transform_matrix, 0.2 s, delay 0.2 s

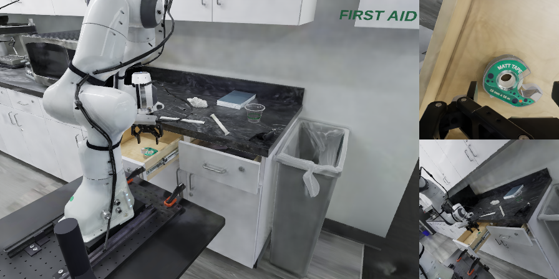R 426 261 -73, -2 0 -100, -45 89 1, 83. Camera -385 -612 553, 75 48 -46, 54 -84 0
matrix: -0.893 -0.449 -0.021 0.426 -0.449 0.894 0.000 0.261 0.018 0.009 -1.000 -0.073; gripper: 0.083

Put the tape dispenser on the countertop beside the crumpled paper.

matrix: -0.893 -0.450 -0.002 0.437 -0.450 0.893 0.000 0.267 0.002 0.001 -1.000 -0.093
